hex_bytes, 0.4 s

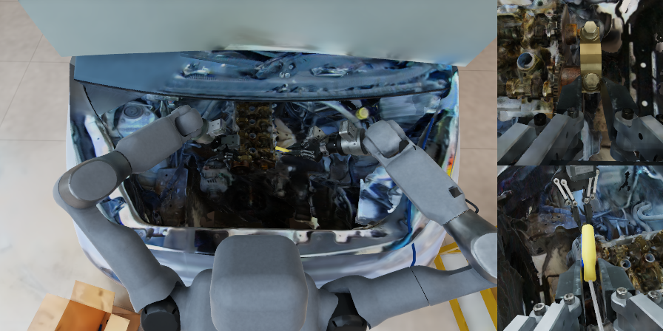R 141 868 502, -76 61 22, 20 -10 97, 17. L -23 1017 555, 53 85 5, 0 6 -100, 16. Camera 1986, 1 89 46, 100 -1 0

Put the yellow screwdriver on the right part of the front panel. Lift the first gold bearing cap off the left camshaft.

4933FB6C08718157EAFFF8B8A6C7868027F2780FFF
